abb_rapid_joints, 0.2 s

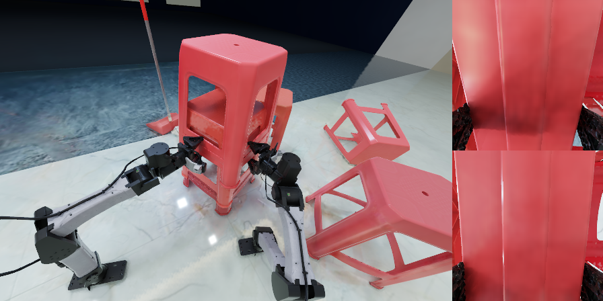R joints -10 46 65 -25 -36 84, 272 -308 432, 90 43 -8, -6 -7 -100, 90. L joints -58 102 103 -5 -8 91, 315 -102 436, 63 -77 -6, -2 7 -100, 90. Camera -135 -100 879, 68 -17 -72, -17 -98 8
T_ROB_R: MoveAbsJ [-10.4,46.2,65.5,-25.4,-36.1,84.1], vmax, fine, tool0;
T_ROB_R: g_MoveTo 90.0;
T_ROB_L: MoveAbsJ [-58.4,101.9,103.1,-4.7,-7.7,91.1], vmax, fine, tool0;
T_ROB_L: g_MoveTo 90.1;

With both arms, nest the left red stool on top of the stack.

T_ROB_R: MoveAbsJ [-9.7,39.3,59.0,-13.0,-35.4,82.8], vmax, fine, tool0;
T_ROB_R: g_MoveTo 48.7;
T_ROB_L: MoveAbsJ [-57.8,98.6,95.7,9.4,-8.9,91.6], vmax, fine, tool0;
T_ROB_L: g_MoveTo 49.2;
